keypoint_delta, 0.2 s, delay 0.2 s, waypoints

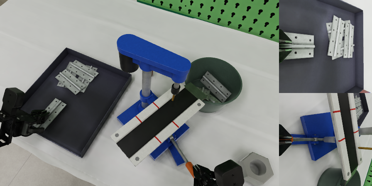R 163 651 134, -30 64 70, 92 0 39, 0. L -345 735 348, 37 70 61, 86 -1 -52, 7. Camera 772, 0 86 52, 100 0 0

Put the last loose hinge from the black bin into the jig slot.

R500500500501500500501500500 L526433491494500504506500497
